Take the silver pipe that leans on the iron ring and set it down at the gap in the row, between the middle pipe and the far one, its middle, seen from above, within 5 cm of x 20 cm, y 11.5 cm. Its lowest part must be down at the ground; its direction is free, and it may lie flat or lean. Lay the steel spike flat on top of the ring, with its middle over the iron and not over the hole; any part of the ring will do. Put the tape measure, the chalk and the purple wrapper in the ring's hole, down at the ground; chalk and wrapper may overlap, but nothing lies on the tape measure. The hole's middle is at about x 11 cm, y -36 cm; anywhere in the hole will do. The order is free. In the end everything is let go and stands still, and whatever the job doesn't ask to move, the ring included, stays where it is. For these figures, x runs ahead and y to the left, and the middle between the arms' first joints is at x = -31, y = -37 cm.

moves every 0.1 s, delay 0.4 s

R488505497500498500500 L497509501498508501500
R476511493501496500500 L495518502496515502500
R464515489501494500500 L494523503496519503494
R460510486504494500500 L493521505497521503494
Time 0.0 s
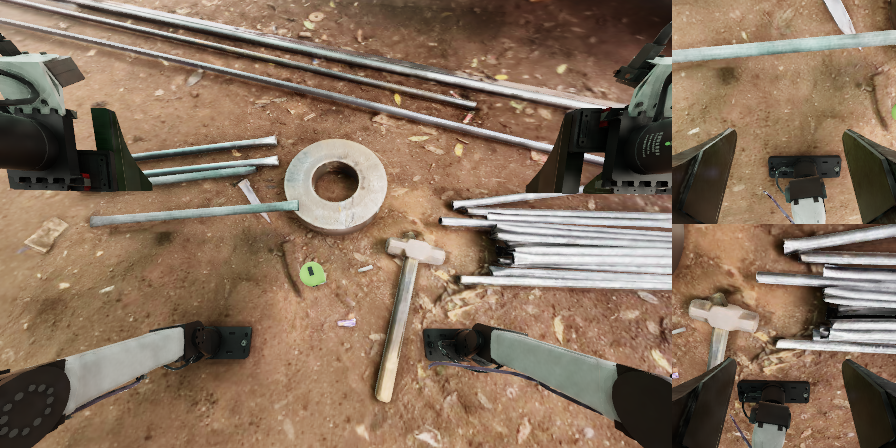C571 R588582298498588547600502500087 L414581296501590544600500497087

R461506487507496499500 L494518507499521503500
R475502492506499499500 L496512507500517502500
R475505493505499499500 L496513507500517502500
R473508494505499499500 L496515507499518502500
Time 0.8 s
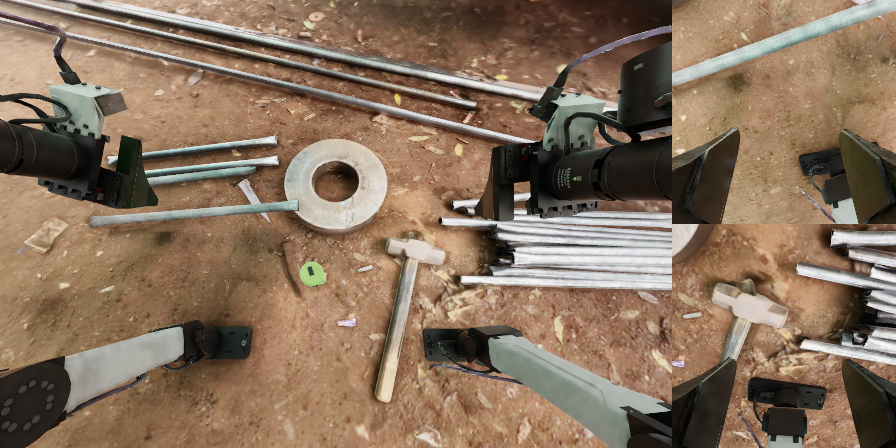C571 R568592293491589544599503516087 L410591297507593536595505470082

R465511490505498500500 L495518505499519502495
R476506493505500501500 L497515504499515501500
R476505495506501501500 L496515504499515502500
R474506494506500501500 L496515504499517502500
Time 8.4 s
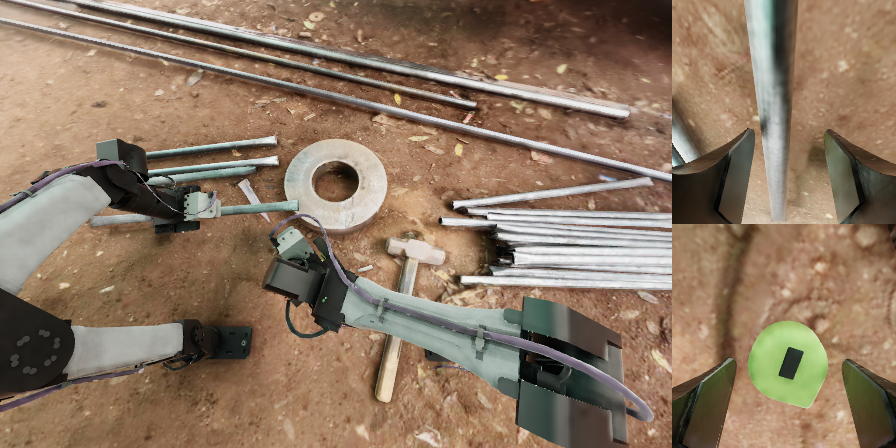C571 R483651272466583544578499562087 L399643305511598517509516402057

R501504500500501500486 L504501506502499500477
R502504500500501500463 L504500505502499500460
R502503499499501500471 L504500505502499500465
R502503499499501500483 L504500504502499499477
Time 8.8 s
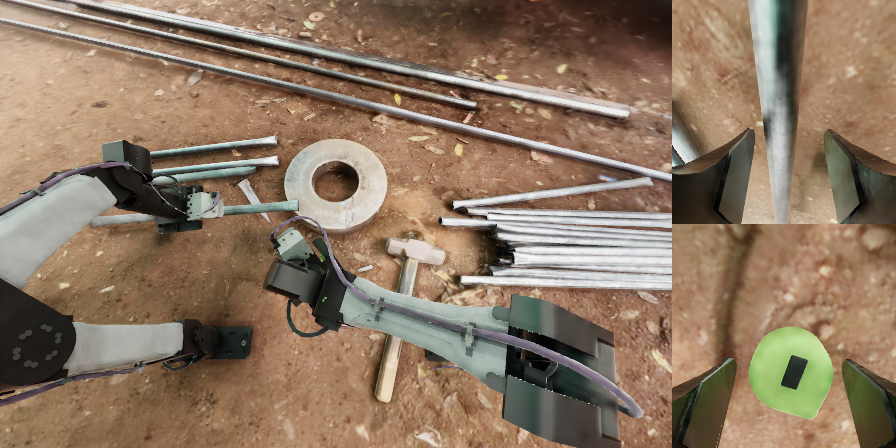C571 R482652272465582545578500562082 L399644306510598518508517402048

R501503499499501500484 L505500503501499499478
R501503499499500500484 L505500503501499499478
R501502499499500500484 L505500503
R502503499 L505500503
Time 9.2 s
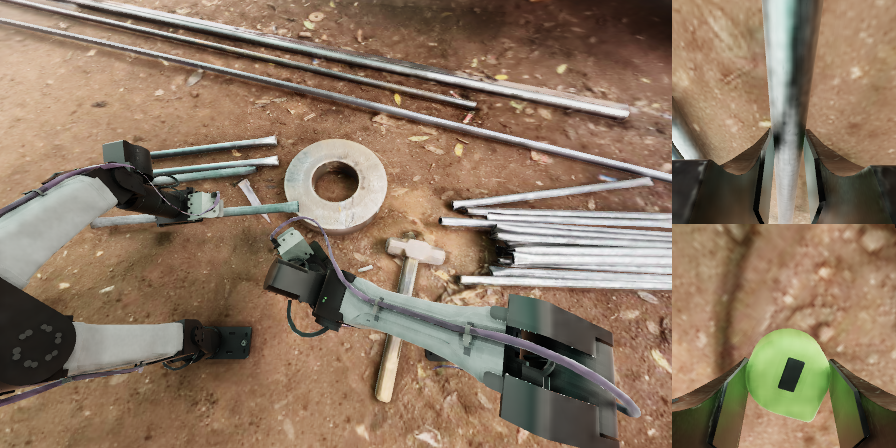C571 R482653272465582545578499562061 L399644307510598519508518402023

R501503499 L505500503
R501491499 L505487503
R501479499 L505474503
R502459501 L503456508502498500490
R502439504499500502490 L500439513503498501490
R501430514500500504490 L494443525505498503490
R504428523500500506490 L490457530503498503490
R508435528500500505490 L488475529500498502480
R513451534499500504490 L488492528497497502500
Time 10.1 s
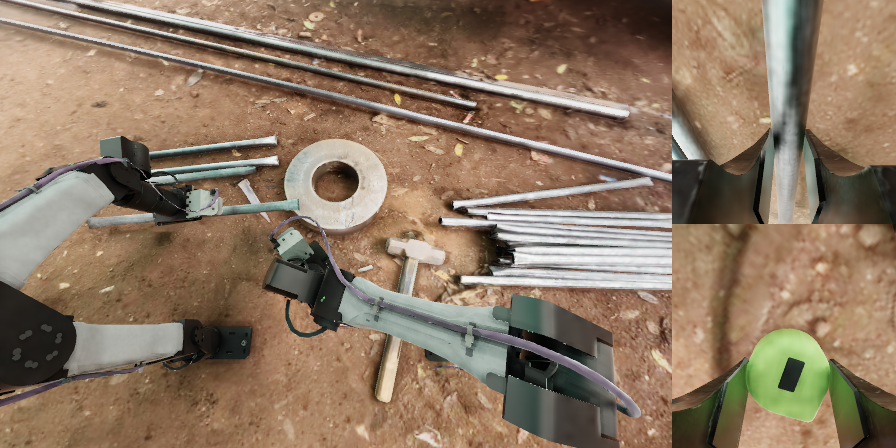C571 R483650272468584544578497562061 L399638309510598519509518402023

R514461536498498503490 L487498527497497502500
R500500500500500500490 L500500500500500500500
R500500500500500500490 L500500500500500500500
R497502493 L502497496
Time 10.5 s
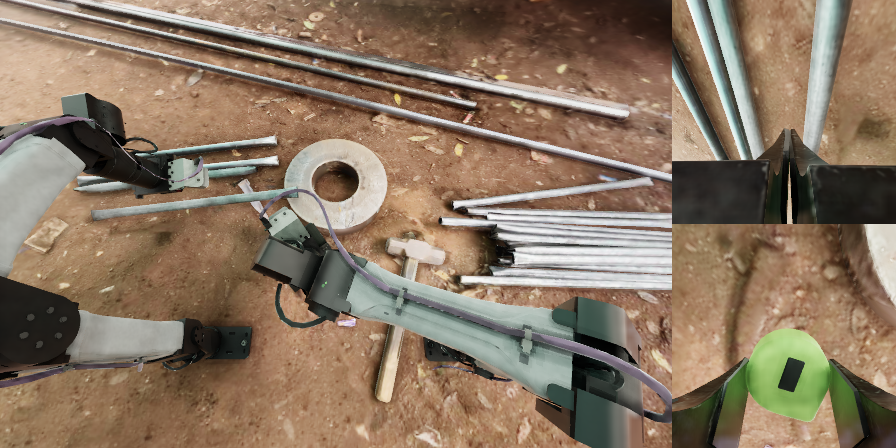C571 R483635280466582547579498561061 L395628321507597525510524403000

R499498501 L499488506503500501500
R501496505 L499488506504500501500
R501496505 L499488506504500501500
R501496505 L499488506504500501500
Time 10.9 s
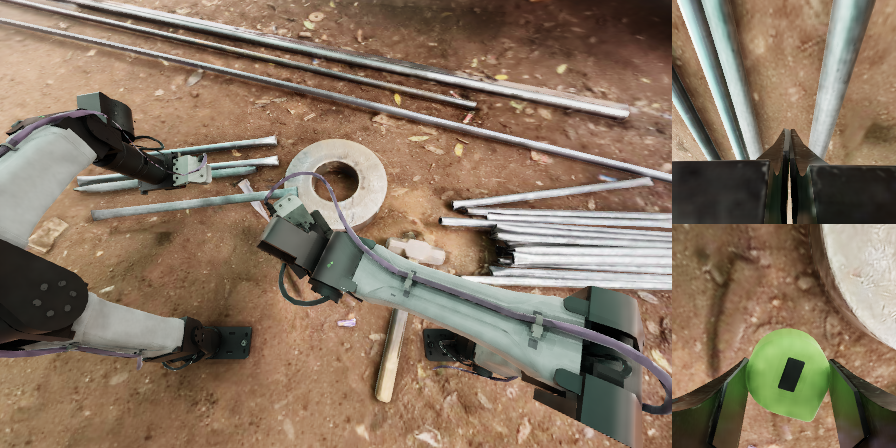C571 R484635282467583546578496562061 L394632322507598521511520403000

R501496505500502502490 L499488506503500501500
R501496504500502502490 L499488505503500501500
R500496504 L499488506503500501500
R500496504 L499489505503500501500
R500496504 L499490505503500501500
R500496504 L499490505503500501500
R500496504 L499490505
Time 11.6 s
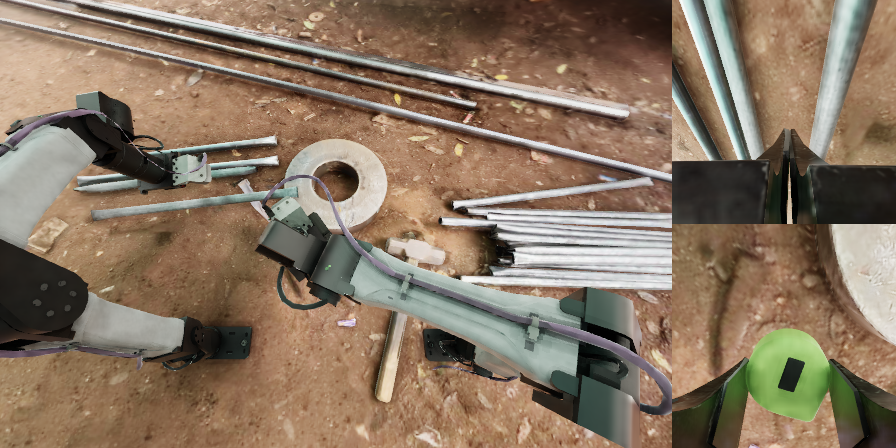C571 R484635282467583546578496562061 L394631322507598521511520403000

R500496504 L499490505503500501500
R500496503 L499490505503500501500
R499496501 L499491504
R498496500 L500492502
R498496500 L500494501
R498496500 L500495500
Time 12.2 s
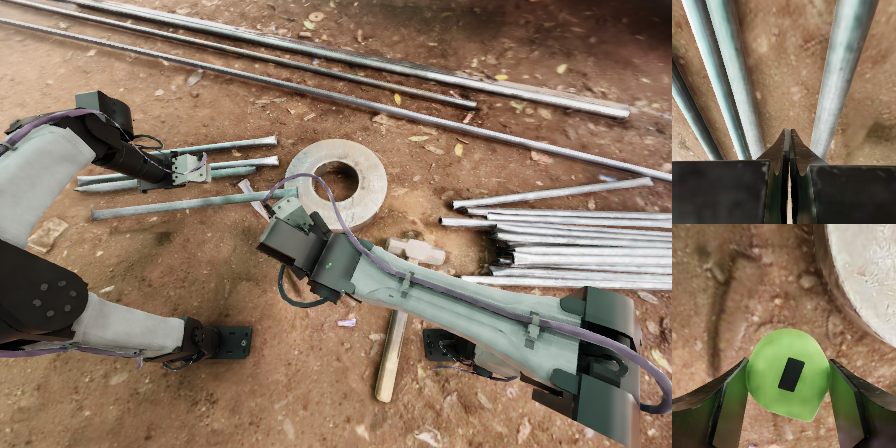C571 R484635283468583546579496561061 L394631323506597522511521403000

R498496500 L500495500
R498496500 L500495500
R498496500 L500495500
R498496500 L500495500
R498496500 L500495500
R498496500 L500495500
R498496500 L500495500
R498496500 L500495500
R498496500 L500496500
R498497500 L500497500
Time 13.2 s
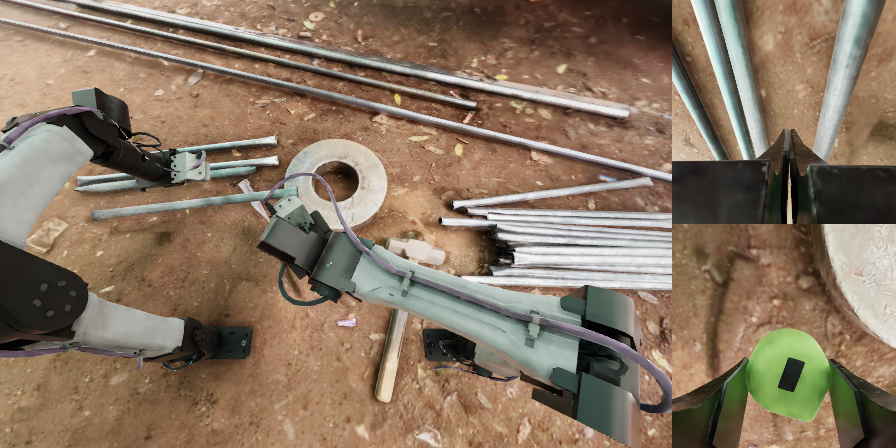C571 R485635283468583546579497561061 L394630324506597523511522403000

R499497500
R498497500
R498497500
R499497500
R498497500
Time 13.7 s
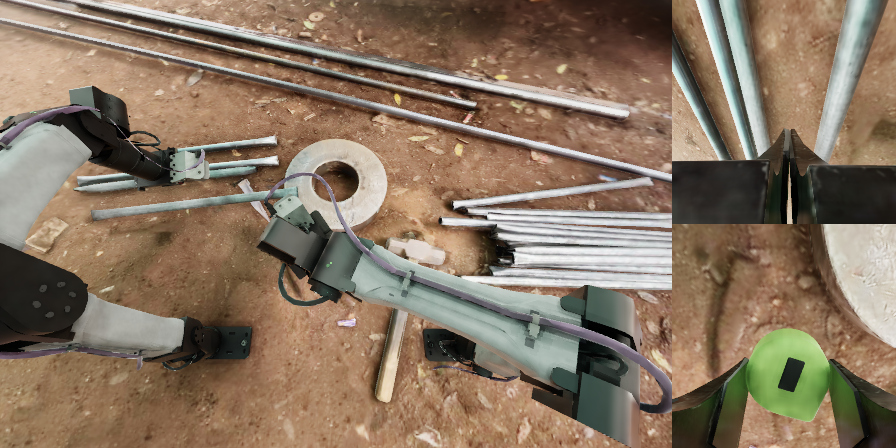C571 R484635283468582546579497561061 L394629324506597524511523403000

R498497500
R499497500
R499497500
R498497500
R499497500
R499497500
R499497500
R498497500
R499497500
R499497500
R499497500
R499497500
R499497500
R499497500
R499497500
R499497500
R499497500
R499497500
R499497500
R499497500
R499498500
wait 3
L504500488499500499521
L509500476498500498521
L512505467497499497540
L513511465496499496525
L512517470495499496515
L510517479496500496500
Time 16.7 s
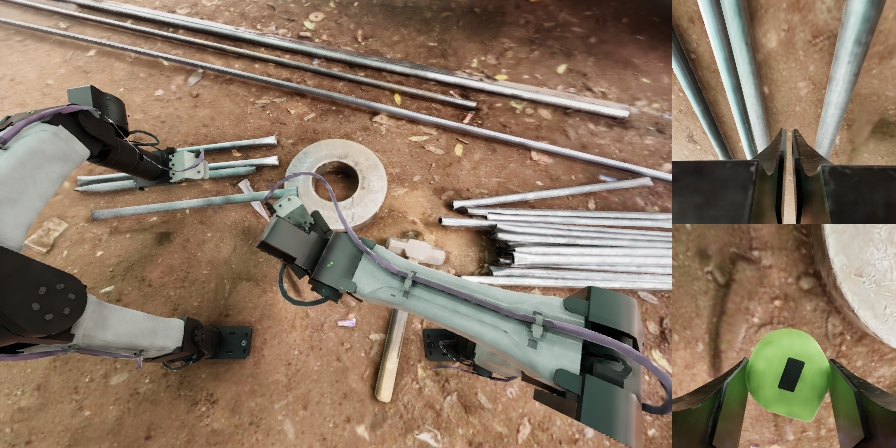C571 R484634283467582546579497561061 L394627322506597525511524404020

L508518489497500496511
L506519497498500496511
L505520500498500496507
L505521502499500496500
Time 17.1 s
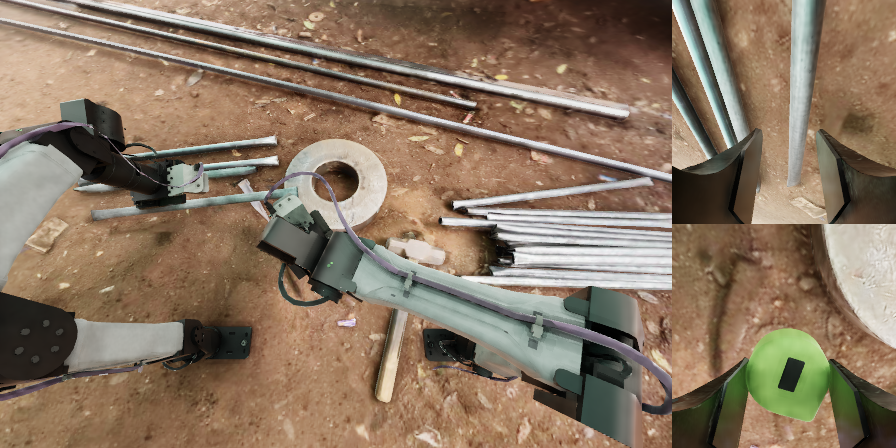C571 R484634283467582547579497561061 L397628313506597522511522403044

L505520502499500496500
L504522504499500496500
L503522507499500496500
L503524508499500496500
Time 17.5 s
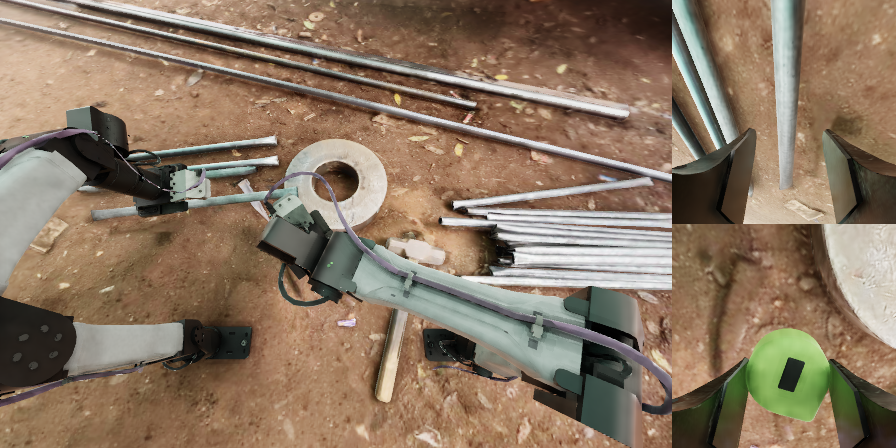C571 R484634283467582547579497561061 L397630311507598521511520403055

L503525507499500496500
L504522506499500496500
L504520504499500496500
L504520504499499496500
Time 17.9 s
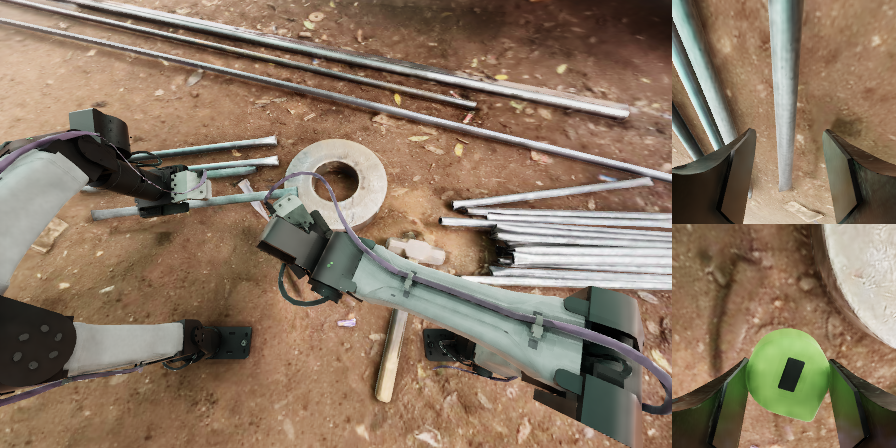C571 R484634284467582547579497561061 L397631312507598521511520403055

L504520504499500496500
L504520503498500496500
L504520502498500496500
L505520502498500496500
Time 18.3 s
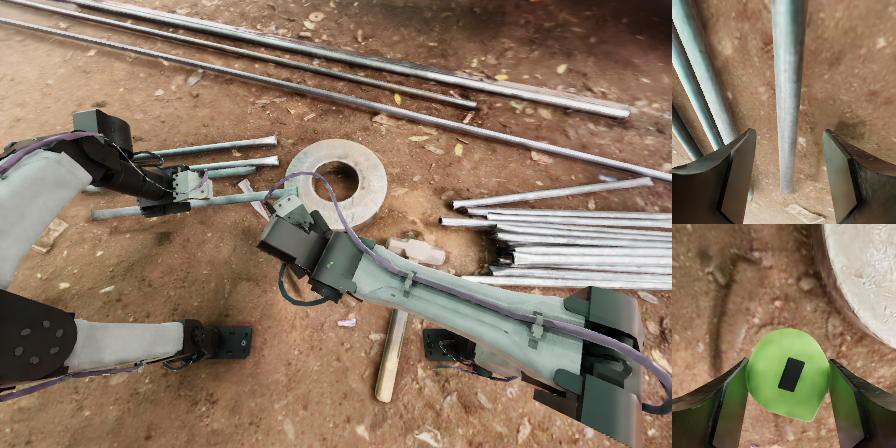C571 R484634284467582547579497561061 L397631312507598521511520403055

L505520502498500496500
L504520502498500496500
L505520502498500496500
L504520502498500496500
L504520502498500496500
L505520502498500496500
L504520502498500496500
L504520502498500496500
L504520502498500496500
L505520502498500496500
L505520502498500496500
L504517502498500497500
L503512503
L503511503
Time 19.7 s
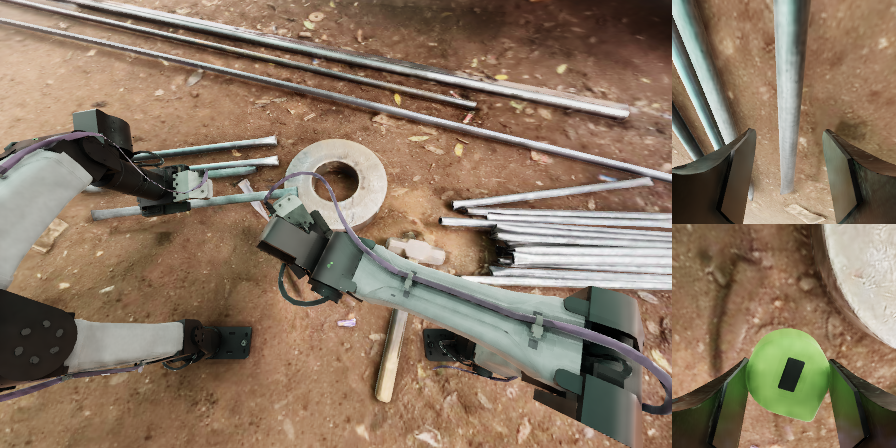C571 R484634284467582547579497561061 L397632313507598521511520403055

L503511502
L503511503
L503511503
L503511502
R503489509499499502490 L504516504
R505477519498498504490 L504521505
R507470525498497505490 L505524506
R511475531498497503490 L505526506
R514488531498496500490 L505524507
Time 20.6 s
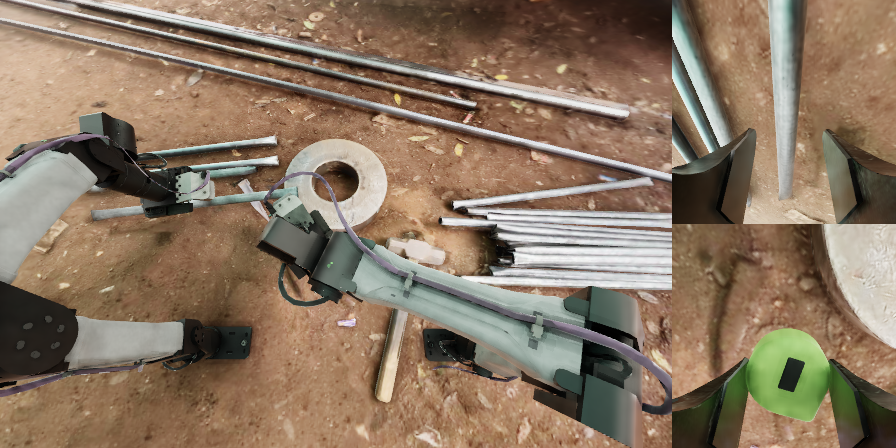C571 R484634284467582546579498561061 L397634313508598520512519403055

R515500532497495498490 L505524507
R512508519497496496490 L504520506
R510513521496495495490 L504519505
R509518524495495494490 L504517504
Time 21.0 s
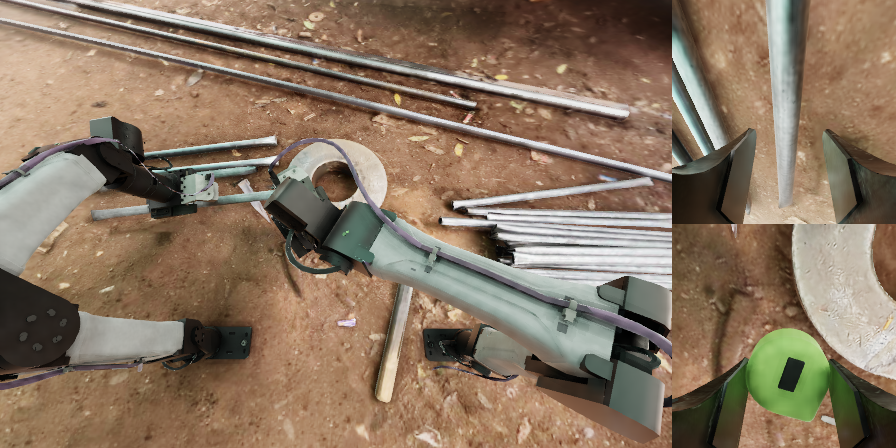C571 R485624296460578548580505560061 L398638314508598519511518402055

R509520532495495495490 L504519504
R510523524495497494490 L504518503
R511524524494497494490 L504517502
R508523525494496495490 L504516502
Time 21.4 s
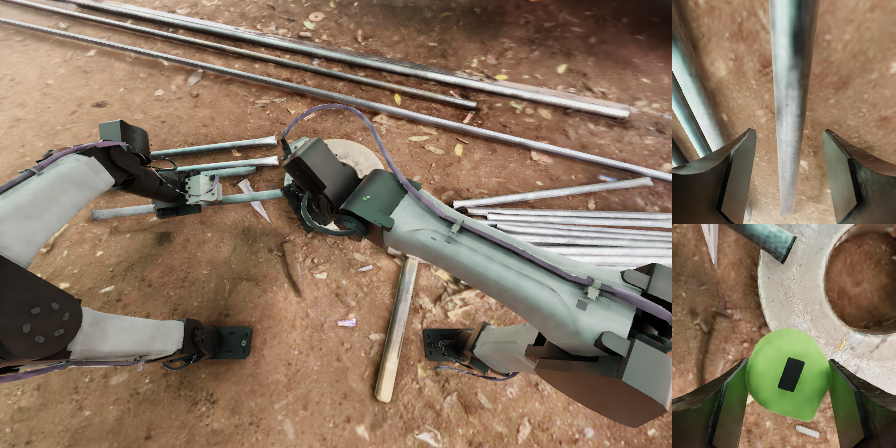C571 R487619306457576548579505561061 L398640315508598520511519403055

R507522532494495496490 L504517502
R508523522494496495490 L504516502
R510527523493497495490 L504516500
R509529524493496495490 L504514500
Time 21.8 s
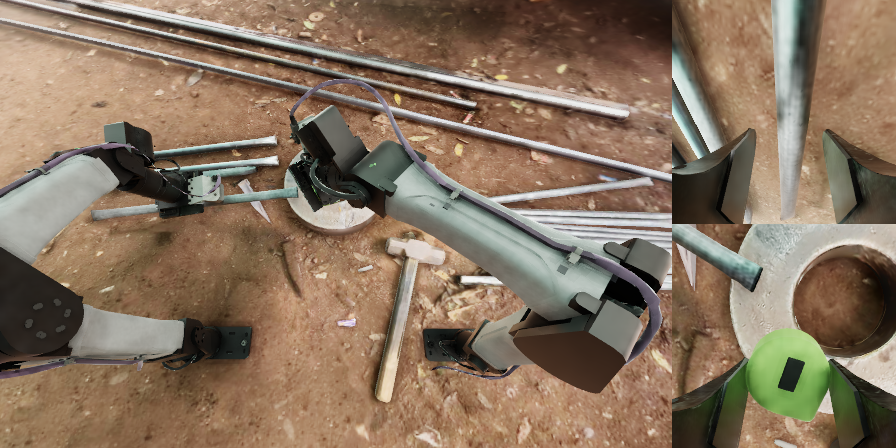C571 R490619318458576549579505561061 L398642315508598520511519403055

R507530531493496496490 L503514500
R508545525493496496490 L503514500
R508558517493496496490 L503515500
R504565508493496497490 L503516500
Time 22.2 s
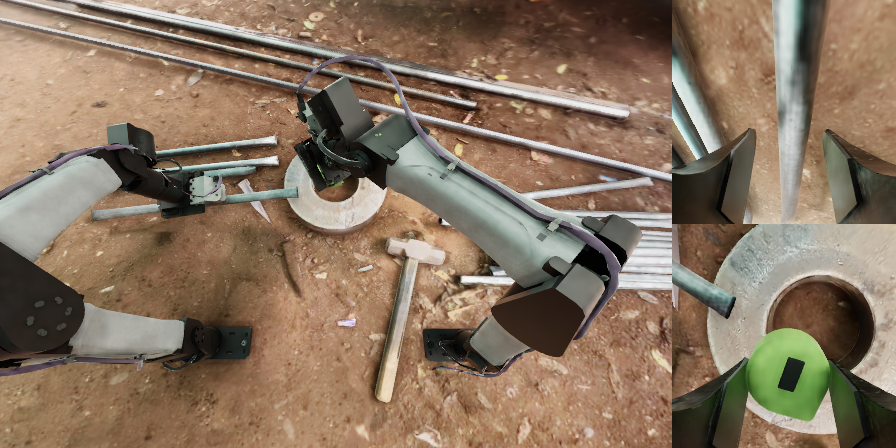C571 R492618329457575550579505561061 L398643316508598520511519403055

R496567504494496498490 L504515500
R492565503495496498490 L503514500
R492558503496497498490 L504513499
R493548501496497499490 L503513499
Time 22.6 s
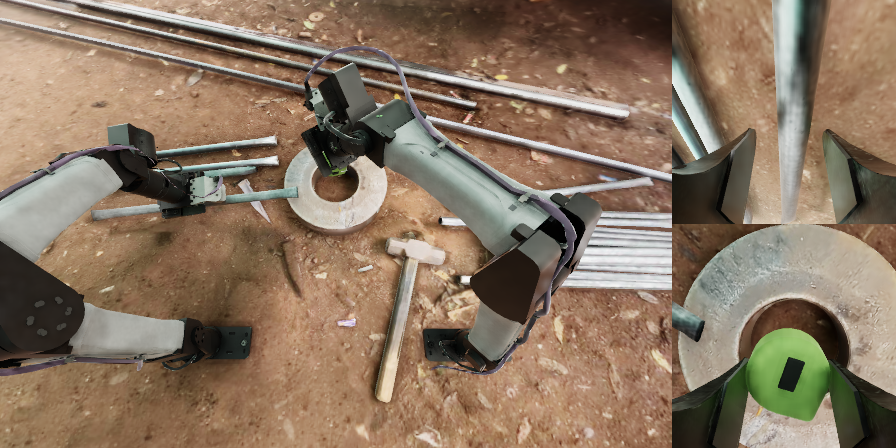C571 R495625338458576549579505561061 L398643316508598521511520403055

R495544499496497499490 L503513499
R496543497496498498490 L504513499
R498544495495498498490 L503513499
R499546494494498497490 L503513499
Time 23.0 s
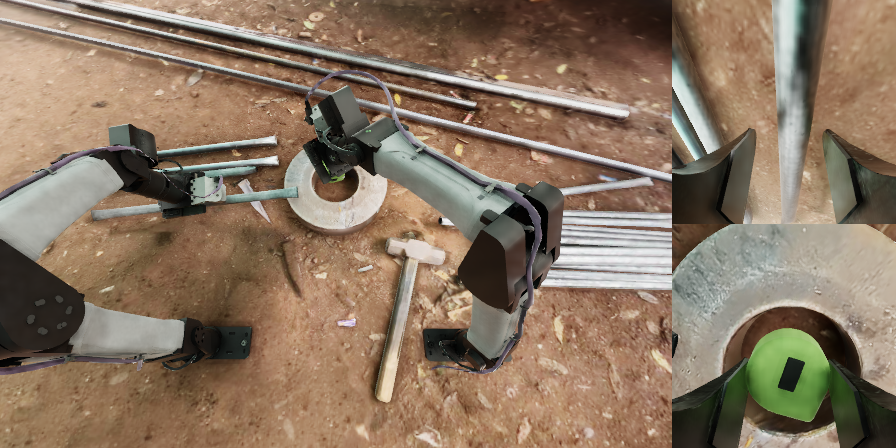C571 R494635340457577547578505562061 L398644316508598521511520403055

R500544493494498497490 L503512500
R500543493494498497490 L503512500
R501542492494498497490 L503512500
R501543492495498497490 L503513500
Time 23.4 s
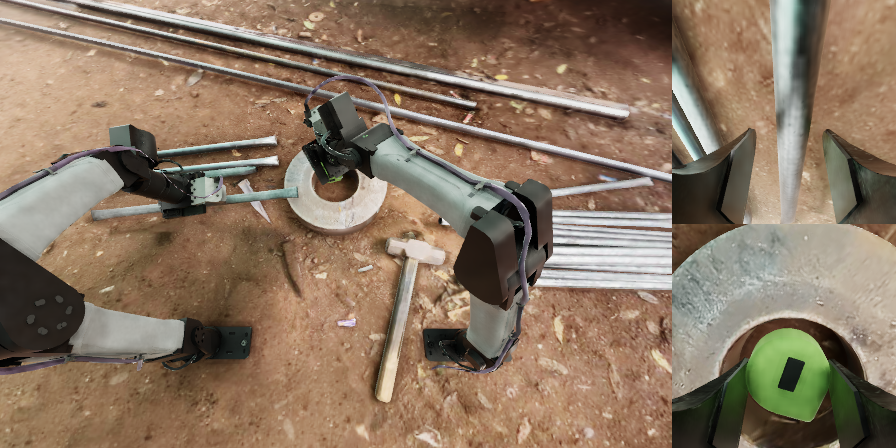C571 R493638341456576548578505563061 L398644316508598520511519403055

R501542491494498497490 L503513500
R501540491494498497490 L503511499
R501536492494498497490 L503508500
R501535492495498497490 L503507500
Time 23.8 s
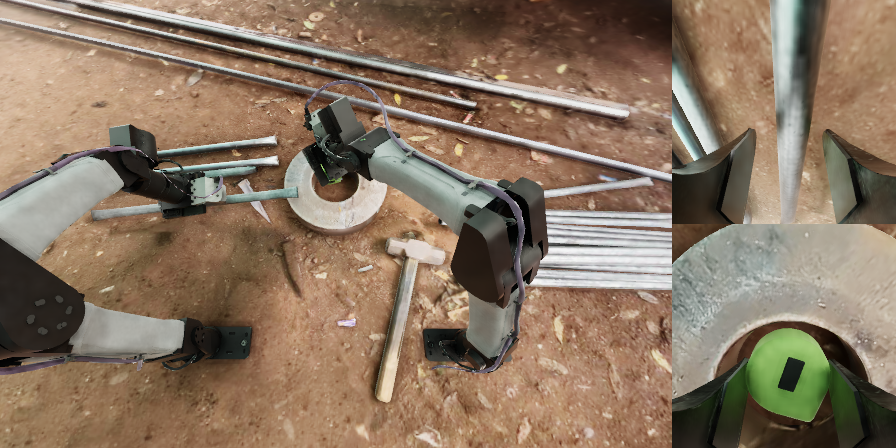C571 R492640341456576548578505563061 L398644316508598520512519403055

R501535491494498497490 L503507500
R501535491494498497490 L503507500
R502535491494498497490 L503507500
R501535491494498497490 L503507500
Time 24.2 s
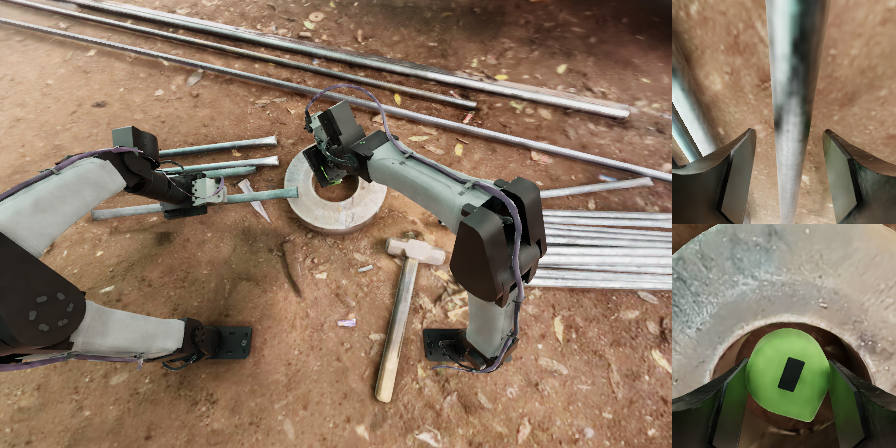C571 R492641341456576548578505563061 L398645316508598520512519402055

R502535491494498497490 L503507499
R502535491494498497490 L502505499
R502535490494498497490 L501502500
R502535490494498497490
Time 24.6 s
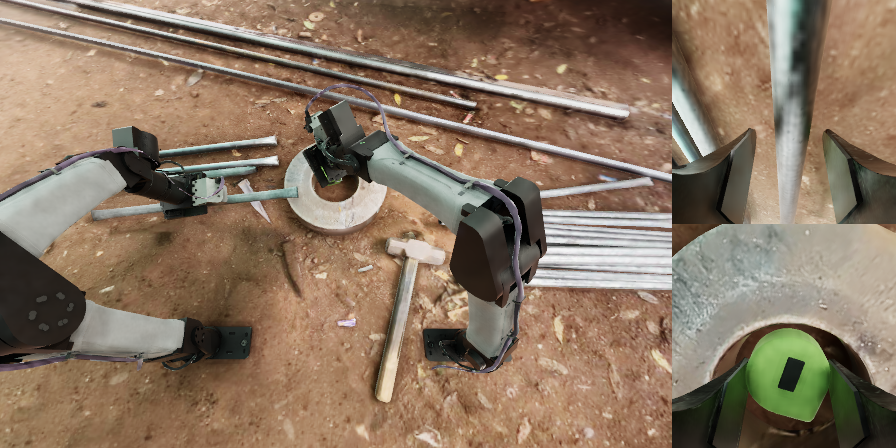C571 R492641342456575549578505563061 L399646316509598520512519402055

R502535490494498497490
R501534491494498497490
R501533491494498497490
R501533491494498497490
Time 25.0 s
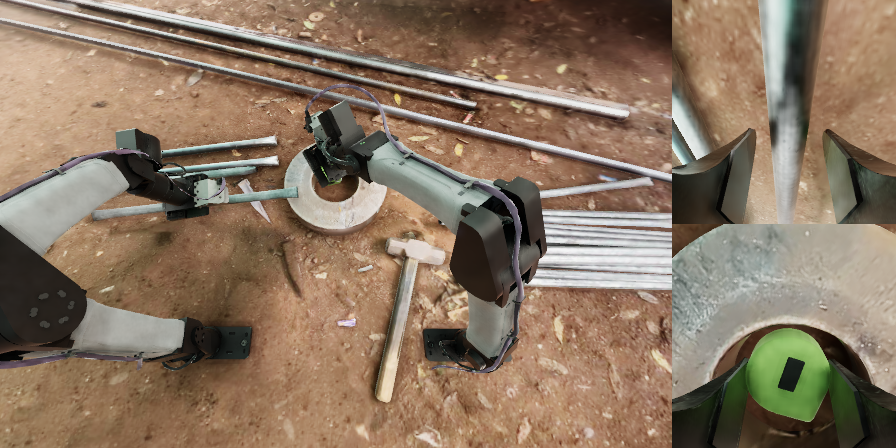C571 R492642342456575549578505563061 L399647316509598519512518402055

R501533491494498497490
R501533491494498497490
R501533491494498497490
R502530491494498497490
R502521493496499497490
R501508497
hold
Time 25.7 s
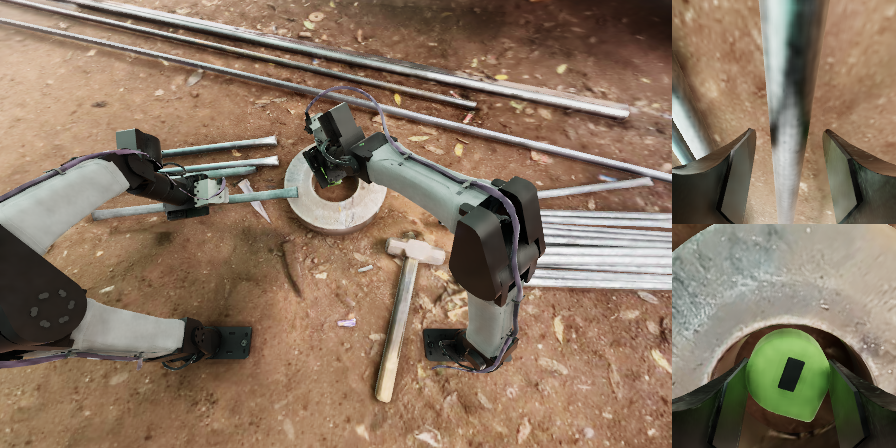C571 R492645341456576547578506563061 L399647316510598519512518402055

hold
hold
hold
R501499500500500500514 L500498500500500500479
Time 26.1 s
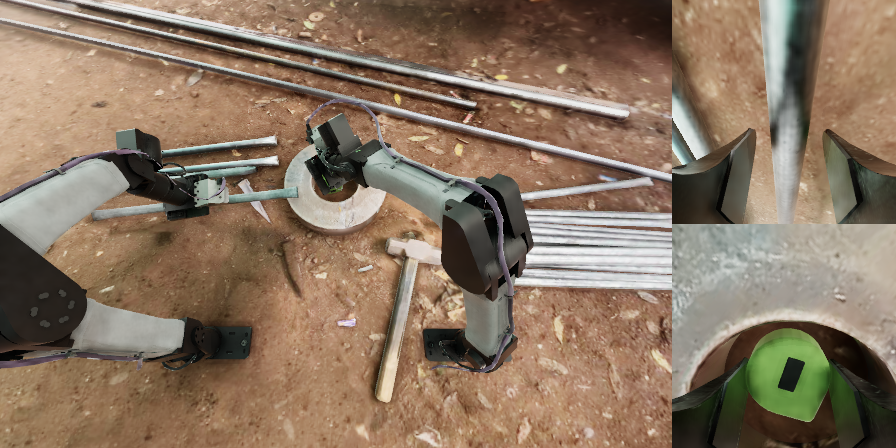C571 R493650340458579544577506563061 L399647316510598519512518402055

R501499500500500500512 L500495500500500500479
R500498500500500500510 L500495500500500500460
R501498498 L500495500500500500465
R503486496 L500495502501499500477
R505473494 L500495502501499500478
R507457492 L500483502501499500478
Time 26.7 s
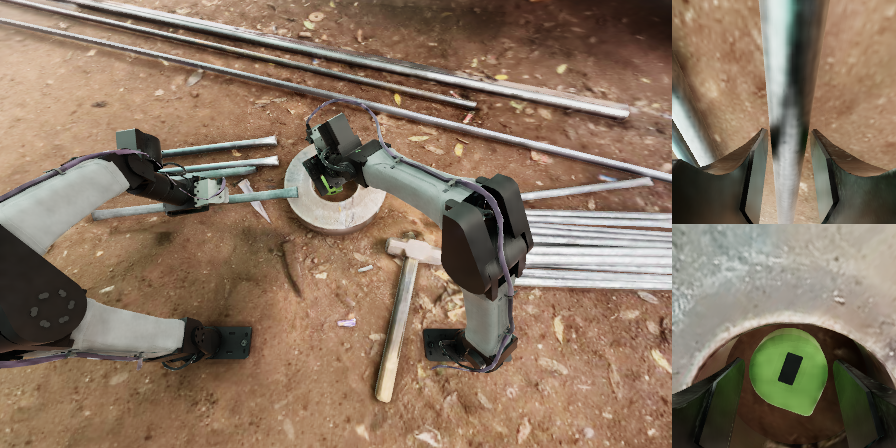C571 R493650340457579545577506563073 L399647316510598519512518402023

R509440490499499499500 L500472501
R510421484498493498500 L498455504
R509431485499494499500 L498457505
R513431476496490497500 L497449506503499502490
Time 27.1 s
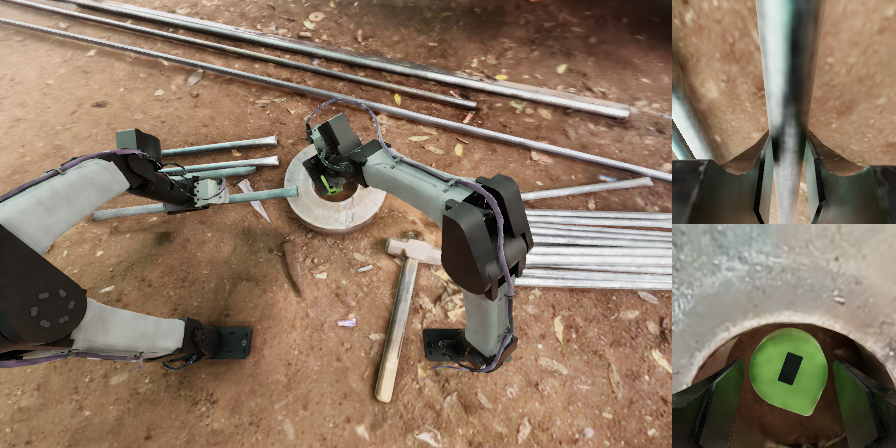C571 R493650339458580543577506563073 L399647316510598519512518402023

R517455460493489494500 L494457509502499502490
R519470449491487492500 L490458516501498503490
R519478440491487491500 L486463524502498504490
R516484450493490493500 L488477516500498503490
